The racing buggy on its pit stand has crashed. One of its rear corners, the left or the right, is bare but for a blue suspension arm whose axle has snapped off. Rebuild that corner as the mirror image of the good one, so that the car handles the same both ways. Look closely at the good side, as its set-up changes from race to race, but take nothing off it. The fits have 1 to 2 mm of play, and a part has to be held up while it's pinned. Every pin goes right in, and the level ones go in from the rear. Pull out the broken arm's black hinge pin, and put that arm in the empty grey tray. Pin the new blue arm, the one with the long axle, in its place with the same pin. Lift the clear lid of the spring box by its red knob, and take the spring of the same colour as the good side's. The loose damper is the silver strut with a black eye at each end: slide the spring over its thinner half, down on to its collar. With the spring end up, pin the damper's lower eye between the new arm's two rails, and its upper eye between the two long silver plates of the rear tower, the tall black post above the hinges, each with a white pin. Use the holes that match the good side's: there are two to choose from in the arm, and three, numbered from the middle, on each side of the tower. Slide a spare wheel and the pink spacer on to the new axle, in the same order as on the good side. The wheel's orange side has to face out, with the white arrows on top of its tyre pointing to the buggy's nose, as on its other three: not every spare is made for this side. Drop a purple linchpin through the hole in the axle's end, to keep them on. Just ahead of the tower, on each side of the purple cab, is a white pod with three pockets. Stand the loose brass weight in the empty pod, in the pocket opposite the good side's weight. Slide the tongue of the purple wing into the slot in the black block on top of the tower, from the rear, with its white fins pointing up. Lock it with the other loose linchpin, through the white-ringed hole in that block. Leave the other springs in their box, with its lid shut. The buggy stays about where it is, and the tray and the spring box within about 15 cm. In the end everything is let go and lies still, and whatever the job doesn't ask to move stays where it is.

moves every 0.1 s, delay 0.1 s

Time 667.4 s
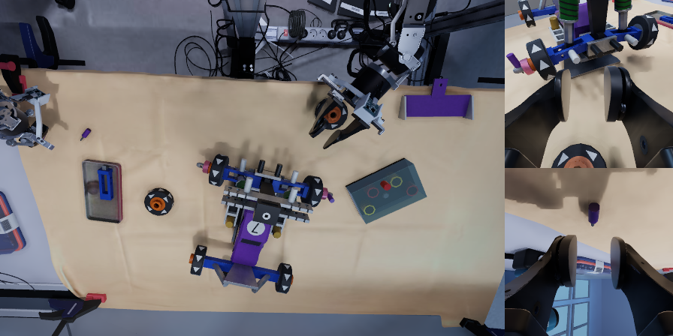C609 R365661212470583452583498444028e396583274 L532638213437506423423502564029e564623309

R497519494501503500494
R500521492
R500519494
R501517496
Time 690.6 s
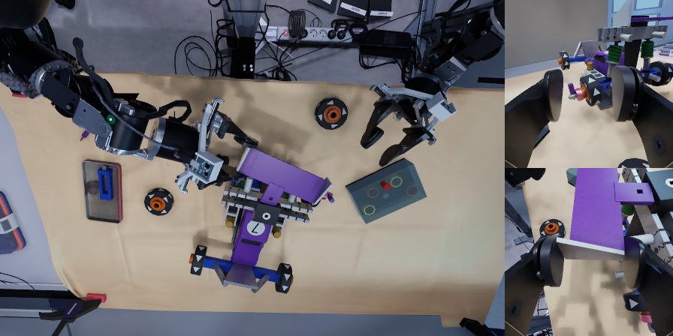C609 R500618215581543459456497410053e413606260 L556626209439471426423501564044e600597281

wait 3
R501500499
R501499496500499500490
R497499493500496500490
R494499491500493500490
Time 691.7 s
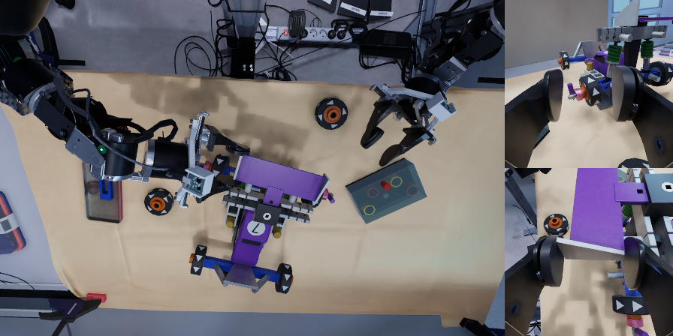C609 R497618211586543472470497405053e412603257 L556626209439471426423501564044e600597281

R496499495500497500490
R498499497
hold
hold
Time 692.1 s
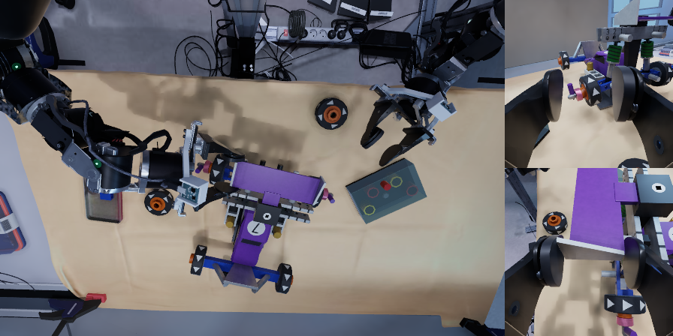C609 R495617209587543475474496404053e411602255 L556626209439471426423501564044e600597281

hold
R500500495
R500500490
R499501489
R499502491
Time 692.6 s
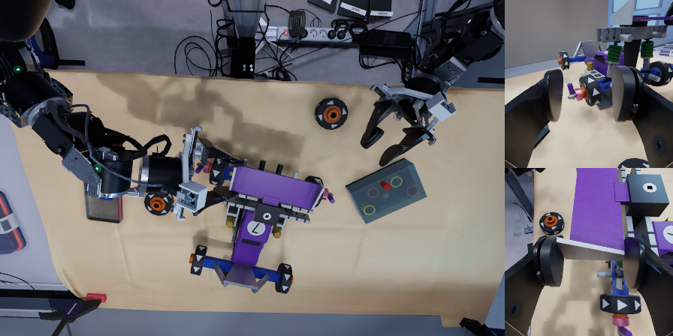C609 R495617206587542474473496404053e412602254 L556626209439471426423501564044e600597281

R500502496e499494494
R501501499e498494496
hold
hold
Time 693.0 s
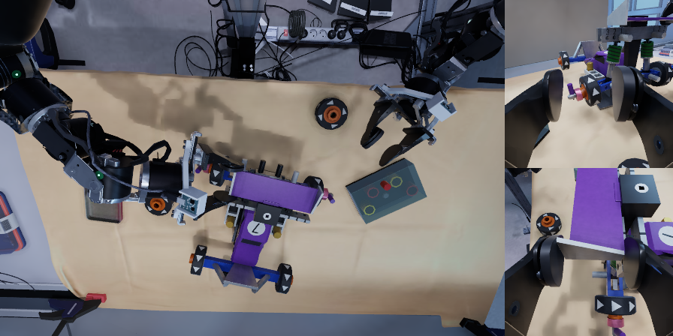C609 R495617204587542474473497404053e412600252 L556626209439471426423501564044e600597281

hold
hold
R500501501501499500516
R500501500501499500516
R500501500500500501513
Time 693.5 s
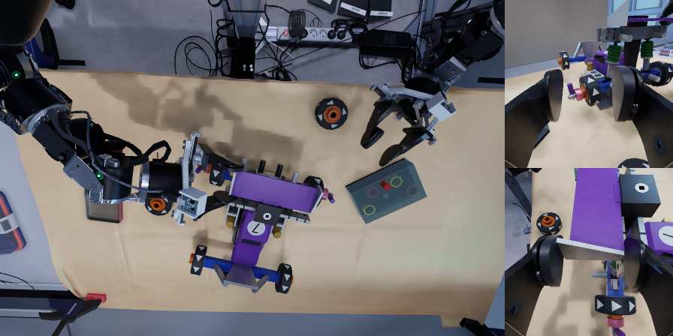C609 R495617204587542475473497404060e412600252 L556626209439471426423501564044e600597281

hold
hold
hold
hold
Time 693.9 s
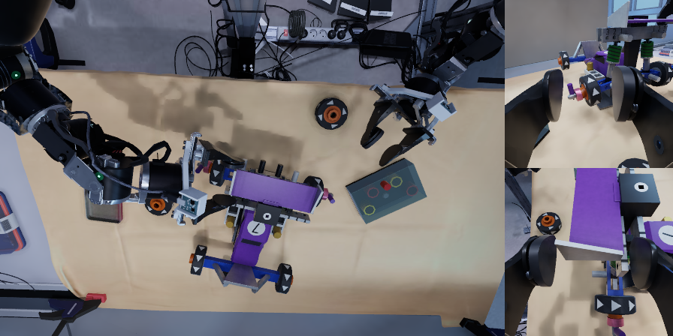C609 R495618204587543475473497404067e412600252 L556626209439471426423501563044e600597281

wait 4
R496493501
R492485502
R484482502499501501500
R478484501497502504500
R466500501493504511496
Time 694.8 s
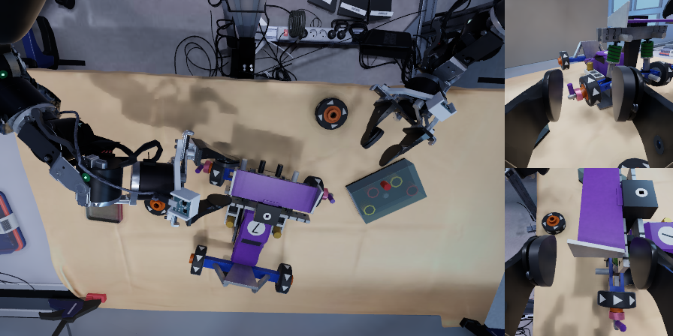C609 R493614206587543476475498403067e410597252 L556626209439471426423501563044e600597281

R458515501489505517500e477476522
R446528503487505524483e475473529
R438536507488504529485
R434537509489502532478
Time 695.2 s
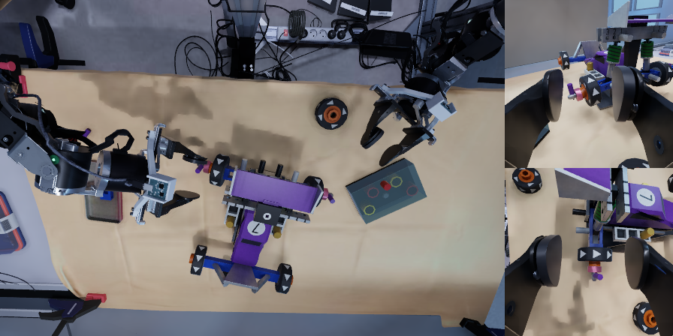C609 R478618206575556464473477407058e402589260 L556626209439471426423501563044e600597281

R434538510490501532485
R434538510491498533486
R434539513494496533493
R435538513495494533500
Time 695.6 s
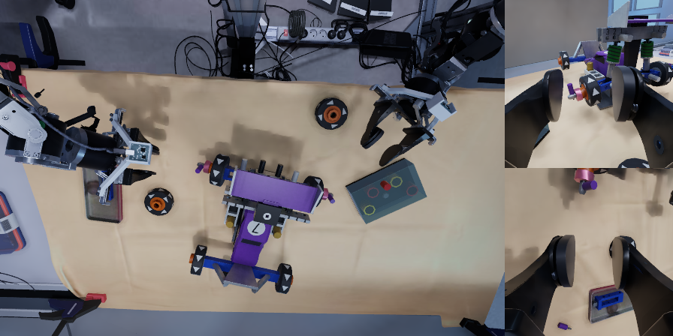C609 R448633208539578451493450414032e396580271 L556626209439471426423501563044e600597281

R434538512496493534500
R436537512497490533500
R437537513498488533500
R438537513500487533500
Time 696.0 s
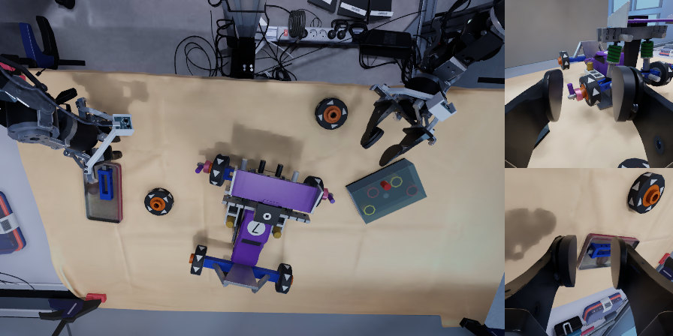C609 R422646211506585447529448420030e395577276 L556626209439471426423501563044e600597281

R441537512501486532500
R449532510502487527500
R459528510503488522500
R472520508503492514500
